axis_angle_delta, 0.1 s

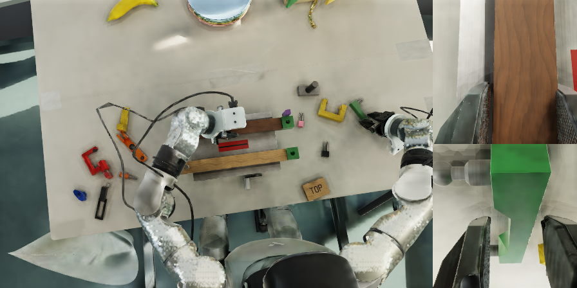R 336 -347 16, 44 24 -87, -49 87 0, 27. L 331 34 78, 1 -65 -76, -100 -1 0, 30. Camera 176 101 833, 16 -2 -99, -10 -99 0

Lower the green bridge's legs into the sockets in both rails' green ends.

right position: 0.0 0.0 0.0; rotation: 0.62 -0.32 0.72 0.1; gripper: 2.9
left position: 0.1 0.2 -0.1; rotation: 0.30 0.03 0.95 1.4; gripper: 0.0
